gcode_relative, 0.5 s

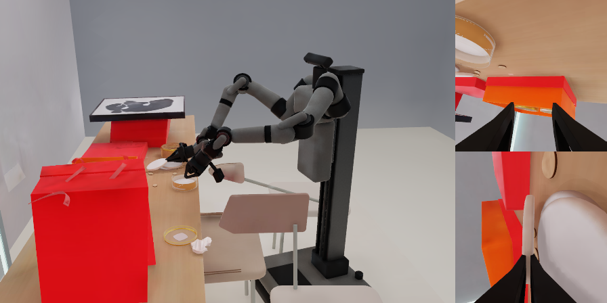R 598 -310 42, 93 -17 -31, -31 6 -95, 4. L 599 94 132, 44 -51 -74, 62 77 -16, 35. Camera 992 1643 804, -32 -88 -34, -94 34 0

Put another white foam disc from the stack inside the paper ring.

T1 G91 G1 X-12.5 Y5.7 Z42.1 A0.0 B-0.1 C0.0 S3.9
T2 G91 G1 X0.0 Y0.0 Z0.0 A0.0 B0.0 C0.0 S36.2
